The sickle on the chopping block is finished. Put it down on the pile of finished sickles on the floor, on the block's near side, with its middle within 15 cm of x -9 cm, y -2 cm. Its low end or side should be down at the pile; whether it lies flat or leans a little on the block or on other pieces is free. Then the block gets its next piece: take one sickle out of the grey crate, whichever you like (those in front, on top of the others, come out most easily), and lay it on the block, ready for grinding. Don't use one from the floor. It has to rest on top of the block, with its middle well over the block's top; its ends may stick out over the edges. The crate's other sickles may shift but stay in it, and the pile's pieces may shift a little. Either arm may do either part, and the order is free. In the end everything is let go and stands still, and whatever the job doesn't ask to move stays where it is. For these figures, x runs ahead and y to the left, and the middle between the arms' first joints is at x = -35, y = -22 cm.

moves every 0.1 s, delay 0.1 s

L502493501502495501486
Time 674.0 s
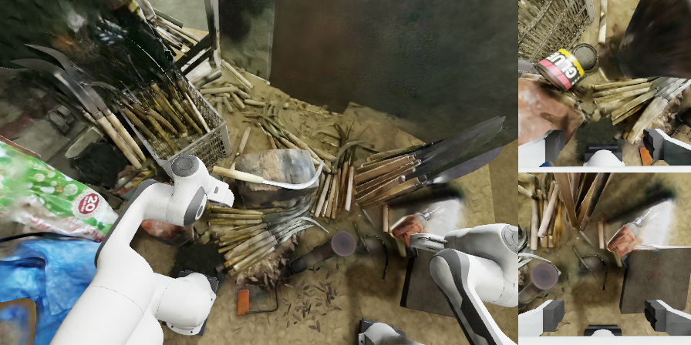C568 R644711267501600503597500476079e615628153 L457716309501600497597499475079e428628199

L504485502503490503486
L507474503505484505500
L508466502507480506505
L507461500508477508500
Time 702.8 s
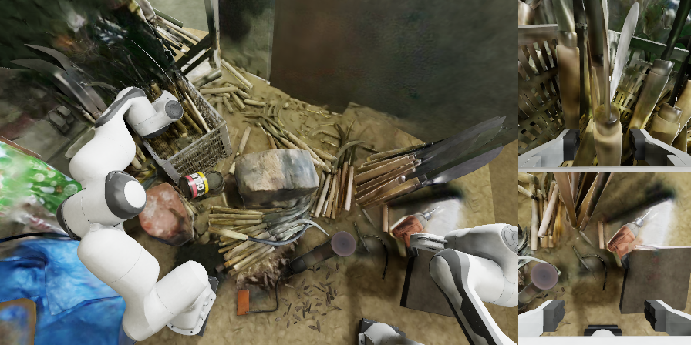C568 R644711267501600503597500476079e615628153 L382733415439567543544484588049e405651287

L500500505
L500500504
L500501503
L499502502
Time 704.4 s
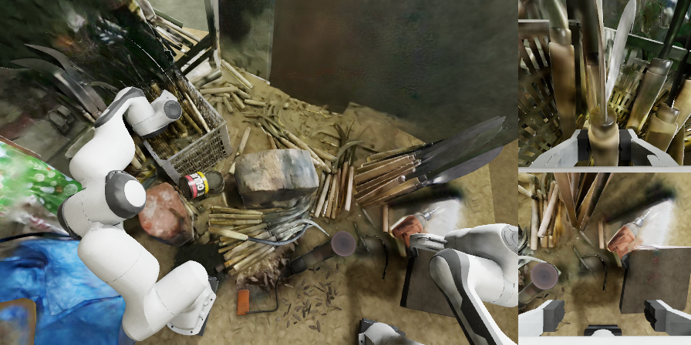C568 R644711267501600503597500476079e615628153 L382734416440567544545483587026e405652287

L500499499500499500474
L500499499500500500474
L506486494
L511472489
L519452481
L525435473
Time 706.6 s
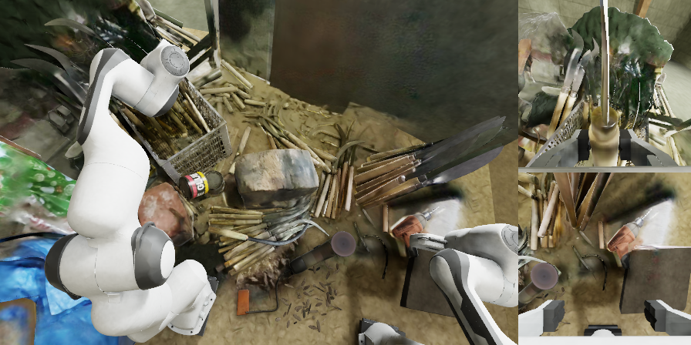C568 R644711267501600503597500476079e615628153 L410657396440566546545481587026e434624254

L498502493
L498502493
L498502494
L499501494
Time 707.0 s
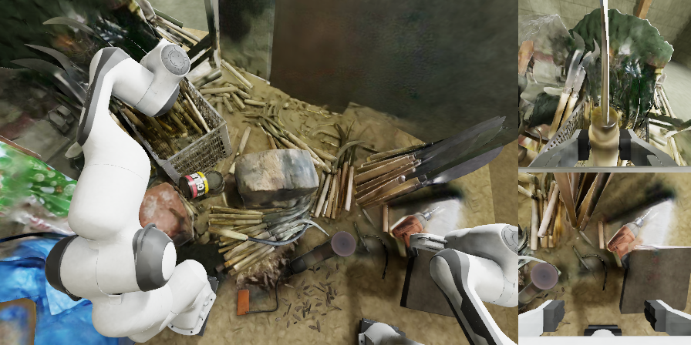C568 R644711267501600503597500476079e615628153 L410657395440566545545481587026e435624253

L500501495
L501500496
L501499496
L500499496
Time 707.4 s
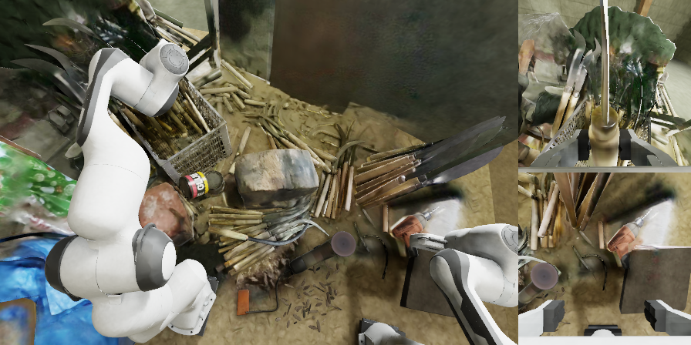C568 R644711267501600503597500476079e615628153 L410657395441567544545482588026e435624253

L500499497
L500499497
hold
hold
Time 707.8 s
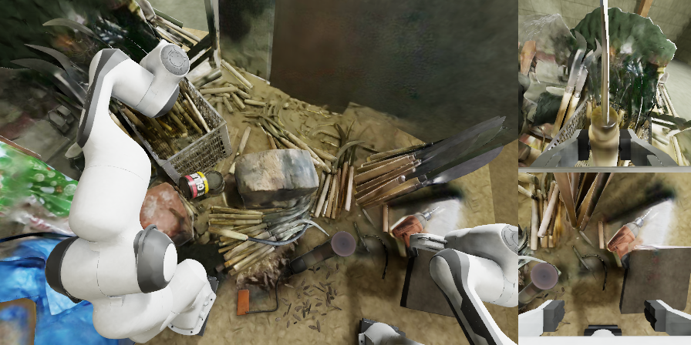C568 R644711267501600503597500476079e615628153 L410657394440567544545483588026e435624252

hold
hold
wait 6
L506500498498504502490
L512501493495508504490
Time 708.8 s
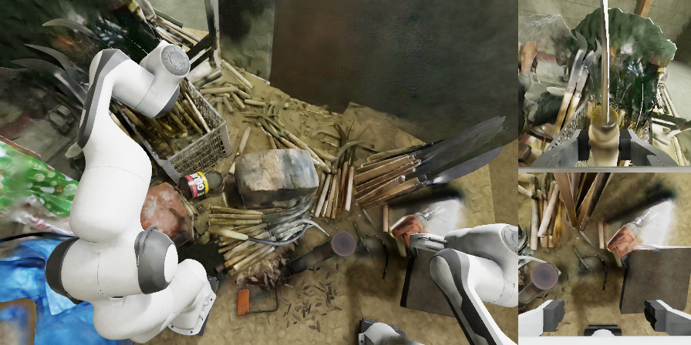C568 R644711267501600503597500476079e615628153 L410657394440567544545483588026e436624252

L522501486491513507490
L530501480488516509490
L535500475486518511490
L537499472486519512490
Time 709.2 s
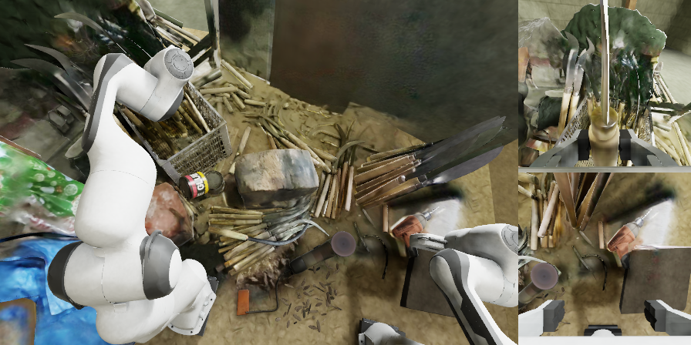C568 R644711267501600503597500476079e615628153 L415658391442568545556493582026e439623249

L536500472486519513490
L535500472486519513490
L533501472485519513490
L532501473485519512490
